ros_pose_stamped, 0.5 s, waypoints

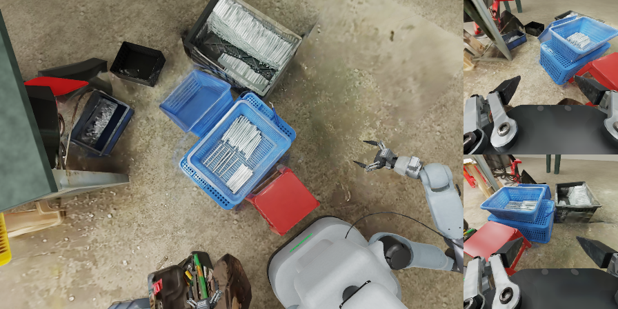R 296 -447 520, 74 32 -60, 38 -93 -3, 101. L 298 444 529, 75 -32 -58, -38 -92 1, 101. Camera 573 59 1728, 6 -4 -100, -63 -78 0
right_pose: {position: {x: 0.2958, y: -0.4466, z: 0.5197}, orientation: {x: -0.878, y: -0.165, z: -0.439, w: 0.100}}
right_gripper: {position: 0.1014}
left_pose: {position: {x: 0.2984, y: 0.4436, z: 0.5291}, orientation: {x: 0.873, y: -0.172, z: 0.447, w: 0.093}}
left_gripper: {position: 0.1014}

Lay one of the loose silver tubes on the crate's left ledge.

left_pose: {position: {x: 0.3346, y: 0.3949, z: 0.5196}, orientation: {x: 0.869, y: -0.227, z: 0.428, w: 0.099}}
left_gripper: {position: 0.0304}
